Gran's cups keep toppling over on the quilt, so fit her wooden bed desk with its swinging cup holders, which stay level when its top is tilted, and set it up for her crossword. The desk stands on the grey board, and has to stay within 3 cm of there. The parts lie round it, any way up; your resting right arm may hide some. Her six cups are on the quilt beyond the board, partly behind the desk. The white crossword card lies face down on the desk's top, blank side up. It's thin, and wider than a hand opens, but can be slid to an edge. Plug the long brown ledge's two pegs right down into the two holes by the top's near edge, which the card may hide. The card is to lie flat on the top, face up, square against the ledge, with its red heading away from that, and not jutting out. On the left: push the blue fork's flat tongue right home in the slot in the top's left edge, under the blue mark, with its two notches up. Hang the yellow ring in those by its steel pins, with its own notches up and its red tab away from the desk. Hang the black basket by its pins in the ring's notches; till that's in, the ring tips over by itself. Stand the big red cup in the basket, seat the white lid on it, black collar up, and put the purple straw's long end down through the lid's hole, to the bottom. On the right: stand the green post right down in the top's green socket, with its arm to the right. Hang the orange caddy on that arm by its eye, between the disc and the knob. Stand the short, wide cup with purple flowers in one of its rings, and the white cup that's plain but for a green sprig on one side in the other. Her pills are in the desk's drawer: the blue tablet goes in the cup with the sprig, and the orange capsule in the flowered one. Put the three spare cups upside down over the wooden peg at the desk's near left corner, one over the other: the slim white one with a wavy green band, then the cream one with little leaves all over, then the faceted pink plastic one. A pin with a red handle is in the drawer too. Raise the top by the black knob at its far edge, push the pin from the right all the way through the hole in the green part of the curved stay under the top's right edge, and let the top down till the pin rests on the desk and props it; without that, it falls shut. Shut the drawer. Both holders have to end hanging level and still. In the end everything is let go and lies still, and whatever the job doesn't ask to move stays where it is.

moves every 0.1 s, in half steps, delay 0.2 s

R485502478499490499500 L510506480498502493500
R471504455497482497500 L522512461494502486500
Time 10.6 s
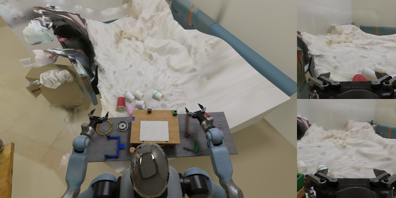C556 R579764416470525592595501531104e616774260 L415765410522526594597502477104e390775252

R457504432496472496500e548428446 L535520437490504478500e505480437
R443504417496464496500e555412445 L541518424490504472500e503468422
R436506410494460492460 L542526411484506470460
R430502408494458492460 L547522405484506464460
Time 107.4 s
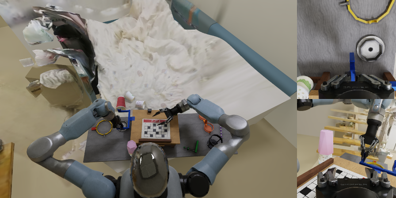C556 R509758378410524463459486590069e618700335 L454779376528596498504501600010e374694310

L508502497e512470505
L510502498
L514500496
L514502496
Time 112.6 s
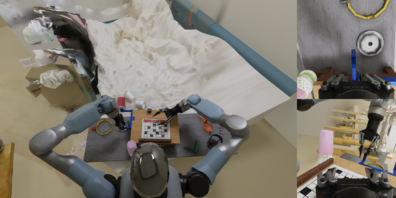C556 R509758378410524463459486590069e618700335 L457768375524597495505504600023e382677311

L452468508496498502521
L425496508494494500515
L407510511499492499500
L394528510498488496500e474512460
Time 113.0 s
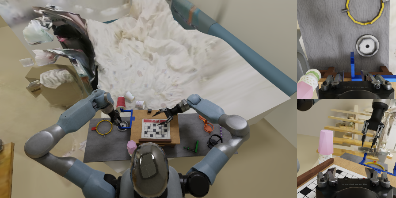C556 R509758378410524463459486590069e618700335 L449762377524597494505505600043e381673307

L393534509498488496500e480510463
L390540509500488500500
L393544509500490500500
L398550508500490500500
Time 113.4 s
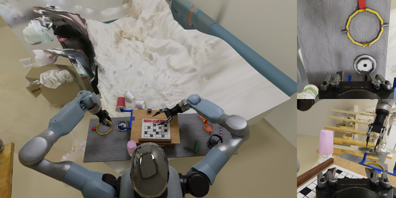C556 R509758378410524463459486590069e618700335 L428768379527596496498505600043e376677300

L397556510500488500500
L400560510500490500500e490518493
L400562513501490501500e494512497
L406562512503490503500
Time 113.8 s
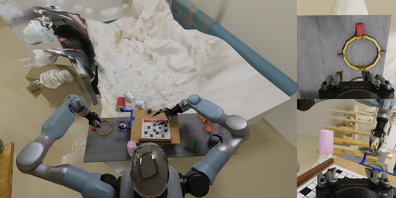C556 R509758378410524463459486590069e618700335 L406779382528596499492503600043e372683297

L411564512503492503500
L428556508501494501500
L441546506500494503500
L466526502
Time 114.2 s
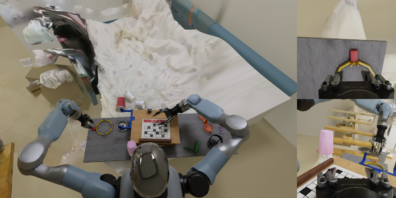C556 R509758378410524463459486590069e618700335 L391790386527596503488500599043e371687297

L486512498
L497504497
L497504497
L498504496
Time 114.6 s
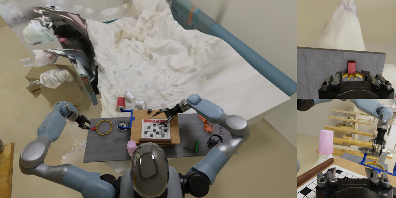C556 R509758378410524463459486590069e618700335 L388792386526597503487500599043e371688298

L498504496
L497502497
L498502496
L498502496
L498502496
L498502496
L498502496
L498502496
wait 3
L503522503
L507542504
L511548502
L511542502
L510530504
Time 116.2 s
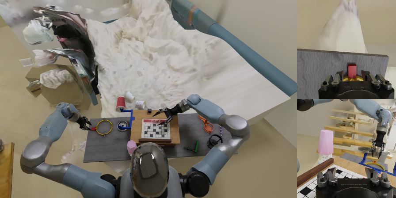C556 R509758378410524463459486590069e618700335 L389799386525597503486500599043e371689300

L509520502
L506508503501500501460
L504502501501500501460
L503500500500500500467
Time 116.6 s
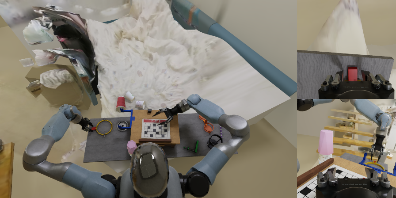C556 R509758378410524463459486590069e618700335 L390803386525597503486500599027e372690302

L501500501501500499479
L500500503501500499479
L500500503500500500479
L500478503
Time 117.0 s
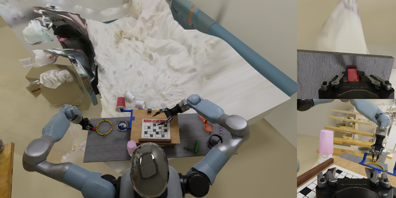C556 R509758378410524463459486590069e618700335 L390803386525597504486500599022e372690302

L501454501
L500440506
L500442503
L500466503
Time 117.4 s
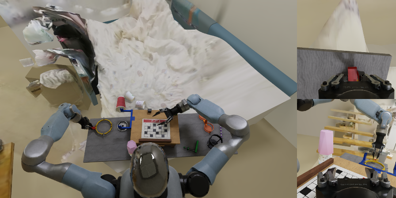C556 R509758378410524463459486590069e618700335 L390795386525597503487500599022e372688300

L500488503
hold
hold
R525504496498502493500
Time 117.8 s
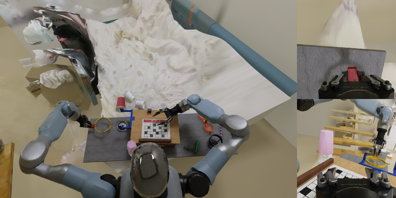C556 R509758378410524463459486590069e619700333 L390792386525597503486500599022e371687299

R551506492499506486500
R583506486499512480500
R597504479499516477500
R606504474500518476535
R608502473500516476535
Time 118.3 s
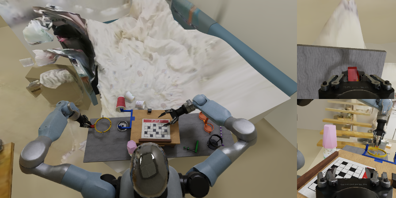C556 R525760376412536470465493593069e626698323 L390792386525597503486500599022e371687299

R609502471500516479525
R609502474500516479508 Le506488505
R608504473502518480500 Le506486505
R606502474503518481500
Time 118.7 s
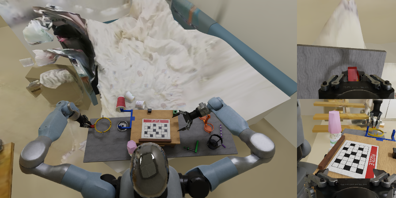C556 R548762371417552480475498597103e636700303 L390792386525597503486500599022e372687299

R606506471501516484500
R605506473501516484500
R604512477506522484500
R559502488507516493500
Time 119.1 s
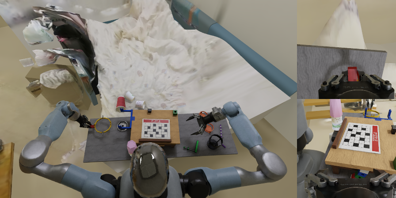C556 R573765364424564491489500599103e642710283 L390792386525597503486500599022e372685299

R528500487498502496500e500500473
R553508480498508490500e500470467
R546508485494502492500 Le506488505
R584518476495508488500e496458456 Le506488505
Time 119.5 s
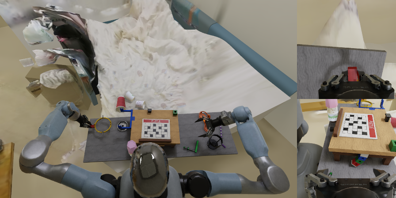C556 R579765363425566497494498600103e642713274 L390792386525597503486500599022e372685299

R612524468495512482500e494456441
R627528466495518479500
R616528467496516483500
R607530467496514486500
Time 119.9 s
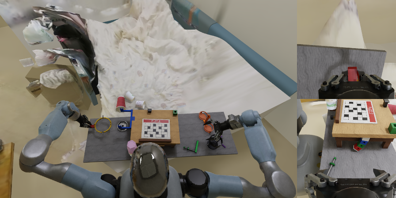C556 R598769358433574503504499600103e641708266 L390792386525597503486500599022e373684300

R603532469494514486500
R585528474495512488500
R568522478497508492500
R538512488498504496500 L517484508501504499490
